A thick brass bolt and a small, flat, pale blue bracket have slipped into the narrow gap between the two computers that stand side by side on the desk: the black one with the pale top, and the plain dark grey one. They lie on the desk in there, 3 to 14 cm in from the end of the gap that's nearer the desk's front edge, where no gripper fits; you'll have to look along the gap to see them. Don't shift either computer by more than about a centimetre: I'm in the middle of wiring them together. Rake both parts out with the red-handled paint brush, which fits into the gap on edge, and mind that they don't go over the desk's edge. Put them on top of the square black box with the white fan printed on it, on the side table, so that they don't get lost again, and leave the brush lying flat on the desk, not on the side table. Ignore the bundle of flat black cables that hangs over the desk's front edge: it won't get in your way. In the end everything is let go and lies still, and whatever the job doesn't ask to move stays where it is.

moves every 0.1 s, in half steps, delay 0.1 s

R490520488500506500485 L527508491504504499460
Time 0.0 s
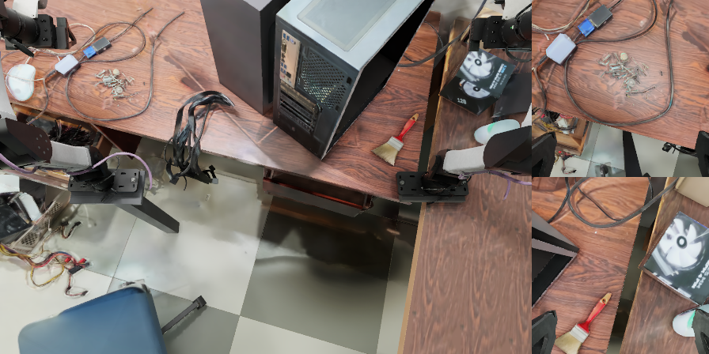C572 R634671389499588547600501500090 L373673394502588547600499497090

R478540477498514500485 L552516481508510497460
R462572456498526500492 L593528464513518496470
R450588446500536500500 L618530454519520493490
R449600440502548500500 L634534451523522492495
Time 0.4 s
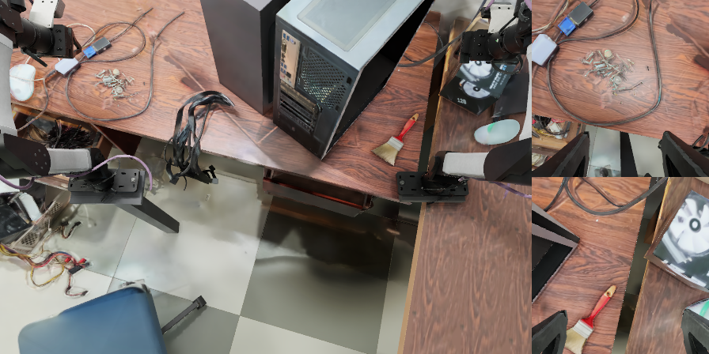C572 R627682382501590543600501495075 L387678388509587549599498484041

R454600443504556499500 L633534457525518490500
R459602448506562499500 L630536464524512488500
R461602450506566499500 L629534468526508487500
R461604448508568499500 L629534472528506487500
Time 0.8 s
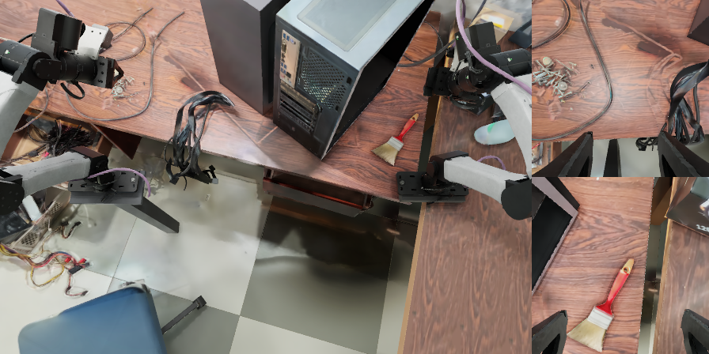C572 R615701370509592538598499479075 L412686377525581553592496462041

R461604448510572498500 L628530474530504485500
R463602447510572500500 L628528478530502483500
R465598449512572500500 L630526480529502481500
R473578462512564500500 L637526481529504481500
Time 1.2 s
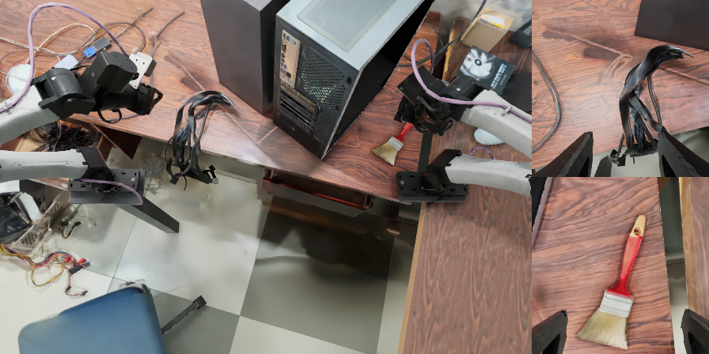C572 R605720359519593533590497457075 L435694368536575556585498448041

R481558473512556502500 L640526478531506479500
R494528491515542504500 L644522476531510477500
R504508499512528502500 L648520473531512477500
R512500502510516498500 L649518471529514477500
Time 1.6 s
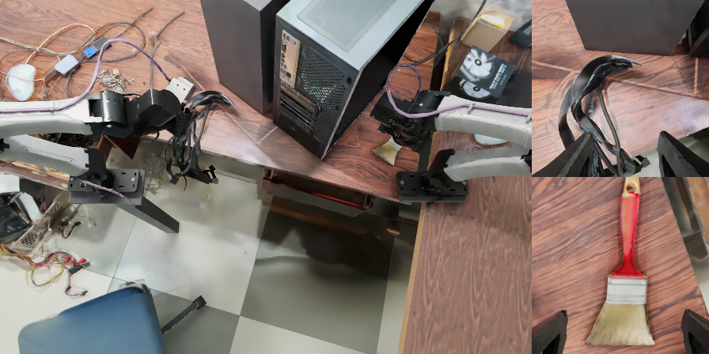C572 R601728355523592531580501440075 L457702360546567559578501438041

R516498501505508493500 L649518469529516477500
R518498499505504491500 L622508477525514478500
R520498499502502489500 L601494485521512478500
R518500497502502489500 L564474497517506481500
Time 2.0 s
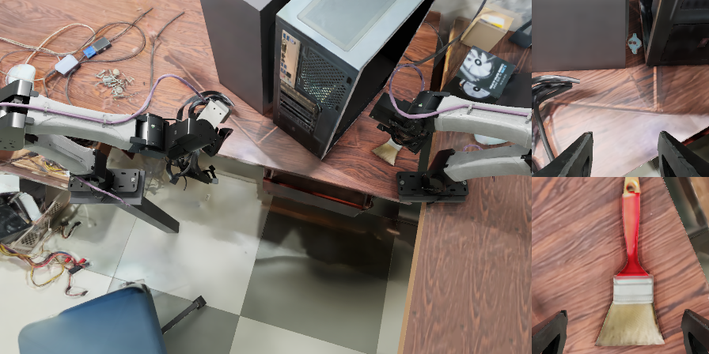C572 R601728356523592532578503437075 L476711354555559559571503430041

R515500495501500492500 L539468504514500486500
R513500496499500494500 L521468507511498490500
R508500497 L515474508507498493500
R504498497 L509482507508498497500
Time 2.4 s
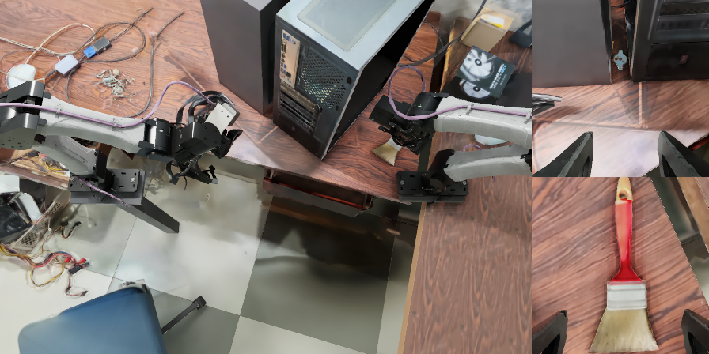C572 R602728355526591533577500437075 L480708354559554560571501429041

L509486505506498497500
L507488505
L505494503
hold
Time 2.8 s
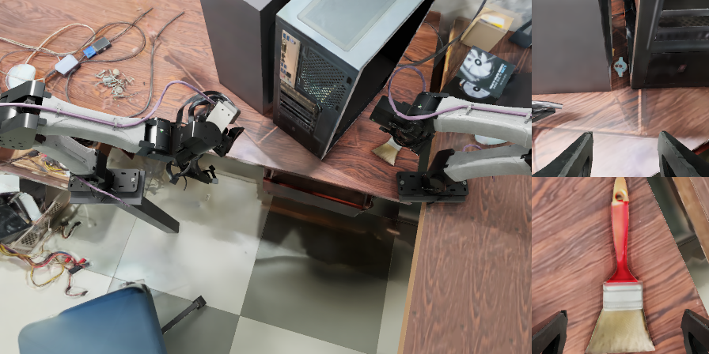C572 R603728355527591532577500437075 L481707355559552562572502430041

hold
hold
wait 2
R500518502
R505536503
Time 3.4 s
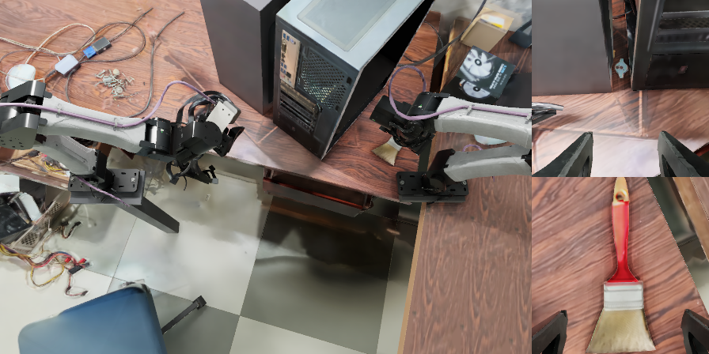C572 R603728355526591533577500437075 L481707355559552562572502430041

R505558503
R501570508500496502500
R492566512
R486558514503496506500
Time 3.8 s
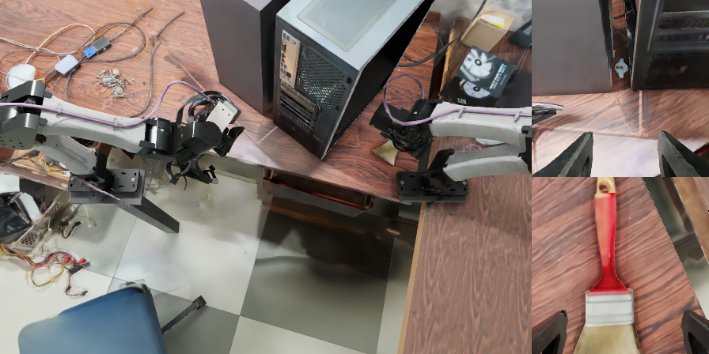C572 R606737354530591530577496436075 L481707355559552562572502430041

R480548515505496507500
R480544514505498507500
R484530511505498507500
R486516511505498507500
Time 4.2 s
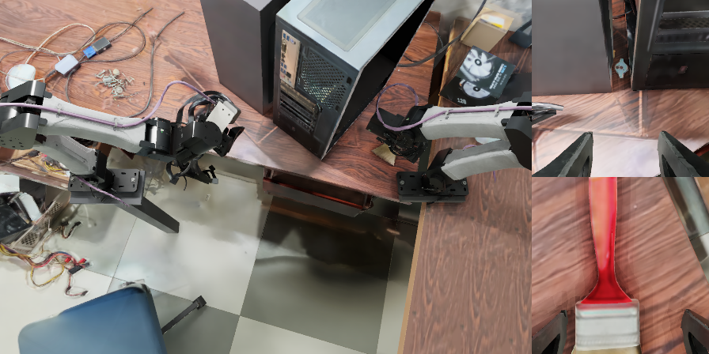C572 R606744354529591531578497437075 L481707355559552562572502430041

R488506510503498508500
R491504508
R493504505
R494504503
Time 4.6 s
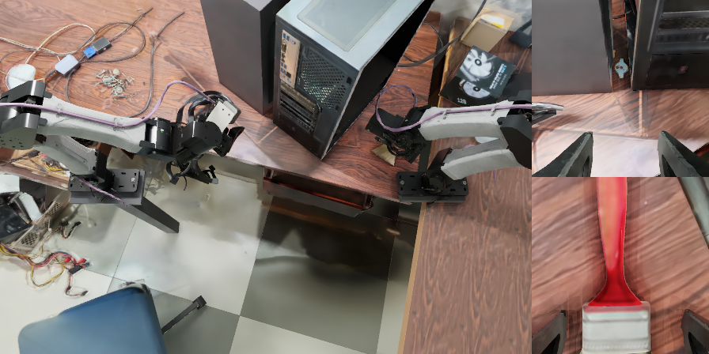C572 R604745355527591532578500437075 L481707355559552562572502430041

R496502501
hold
hold
hold
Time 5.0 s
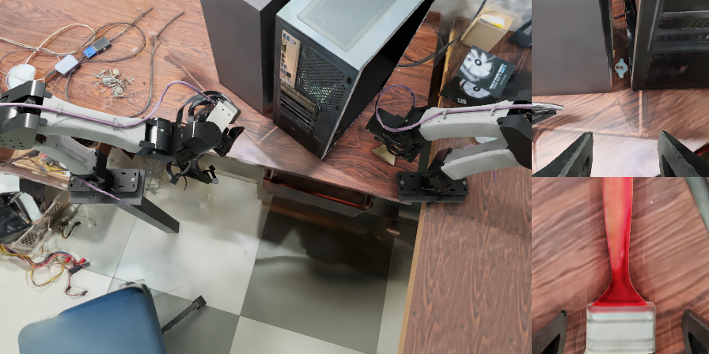C572 R604745356526591533578500438075 L481707355559552562572502430041

R500502500500502500494
R500502498500502500494
R500502498500502500488
R500502498500502500488
R502502498500502498488
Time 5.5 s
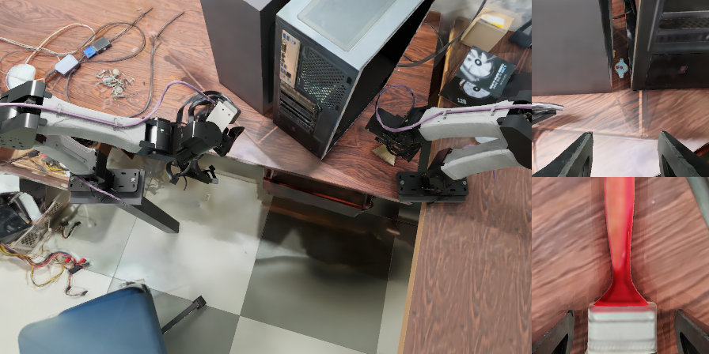C572 R604745356525591533578501438060 L481707355559552562572502430041

R502500500500502498488
R502500500500502500488
R500498500500500500488
R498498500500500500488
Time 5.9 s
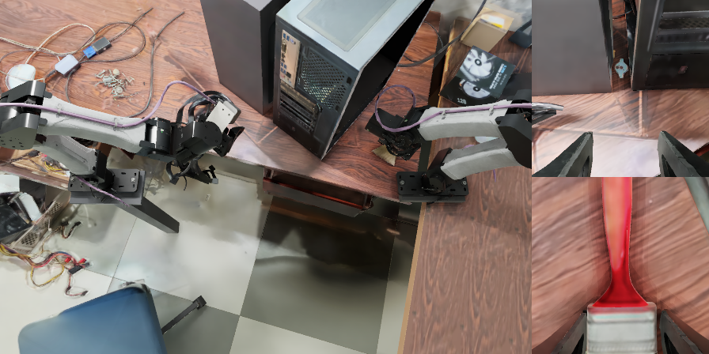C572 R604745355526591533578500437044 L481707355559552562572502430041

R498498500500500500488
R500498500500500500494
R500498500500500500494
R500498500500500500494
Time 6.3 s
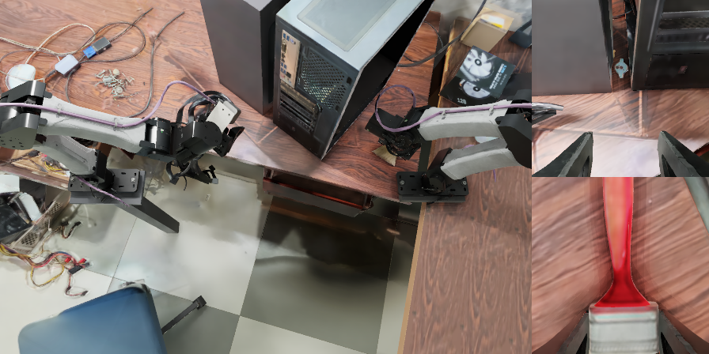C572 R604745355526591533578500437043 L481707355559552562572502430041

R500498500500500500504
hold
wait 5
R498472502
R498444502
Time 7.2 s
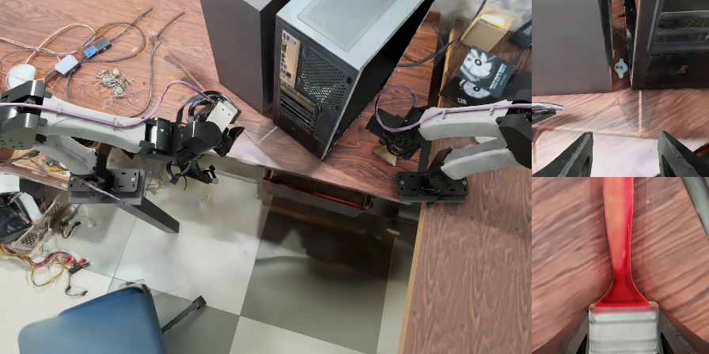C572 R605745355527591532578499437043 L481707355559552562572502430041

R480412479500484500500
R469398450498468498500
R461410413497448492500
R464426395496442487500
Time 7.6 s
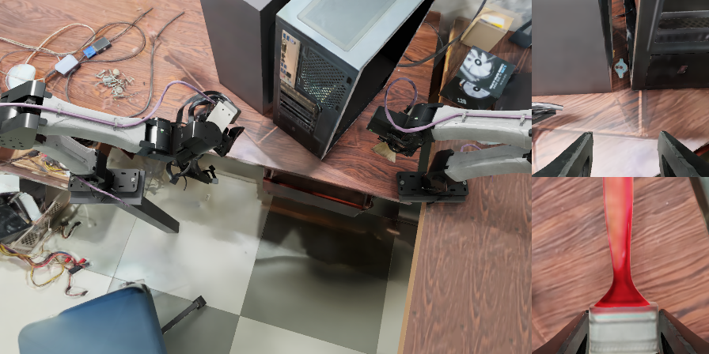C572 R596729351514591539588507452043 L481707355559552562572502430041

R467442388495440485500 L495500481502514498500
R468448394498442486500 L487498462502526498500
R467454402500442490500 L480498442503538495500
R468460406501442492500 L477492435505546493500
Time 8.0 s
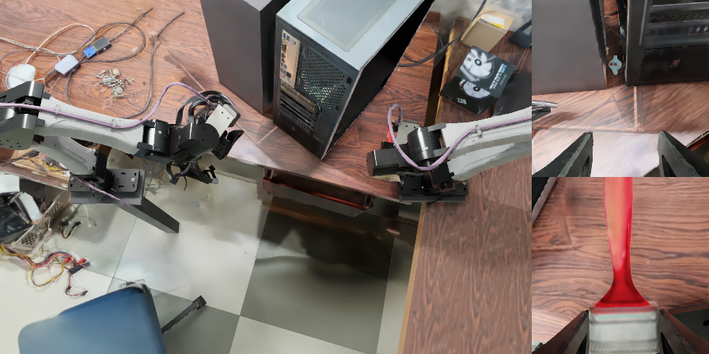C572 R587720332501591541600503492043 L480708350564552556565502424041

R469466410503440493500 L480490432504550489500
R469470412503438495500 L482492432504550489500
R465474415503434495500 L484492428504552489500
R462476419503432495500 L483492426504552489500
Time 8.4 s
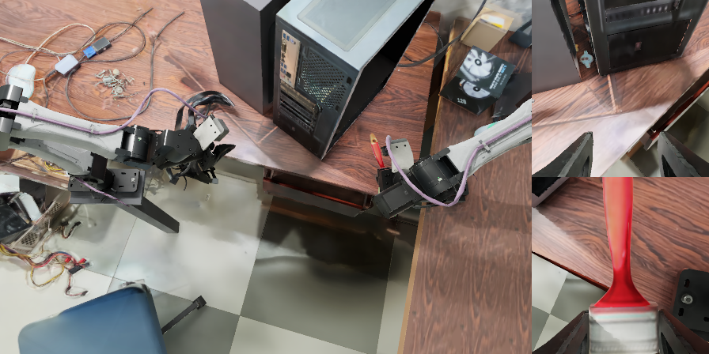C572 R581715317487591539596502527043 L476707341577549540546500411041

R450478429504428497500 L483492426506554489500
R436480436504424497500 L481492426506554489500
R416482449504420501500 L481492424506554489500
R401482456502416502500 L481492422504554489500
